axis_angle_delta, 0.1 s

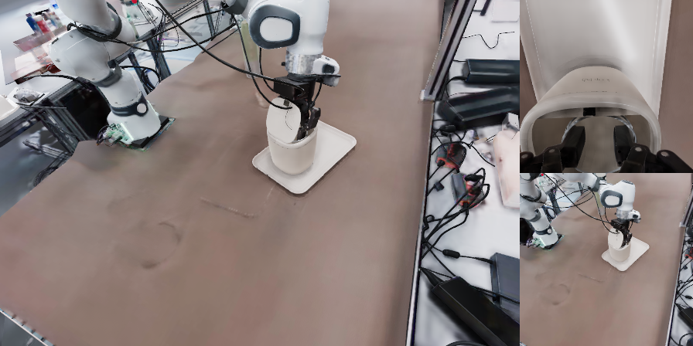R 619 33 115, -5 -25 -97, 93 -37 5, 32. Camera 841 -536 651, -36 56 -75, 90 41 -12

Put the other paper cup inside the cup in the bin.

position: -0.4 0.4 -0.2; rotation: 0.46 0.63 -0.62 0.5; gripper: 3.2
